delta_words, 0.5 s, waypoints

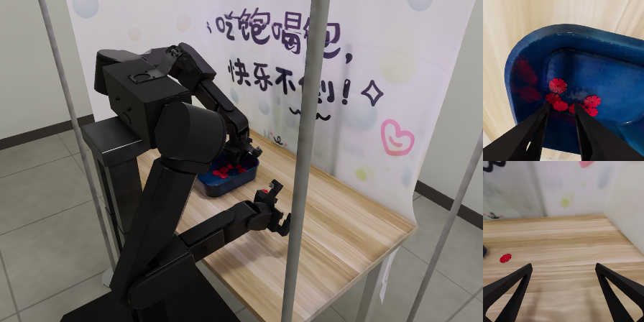R 132 786 889, 73 37 57, 61 3 -79, 99. L -14 831 1209, 1 100 9, -64 7 -77, 39. Camera 877, 0 56 83, 100 0 0

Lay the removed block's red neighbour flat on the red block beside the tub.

R right 0 tipaway 0 open 1 L left 15 down 27 away 22 ccw 1 close 1
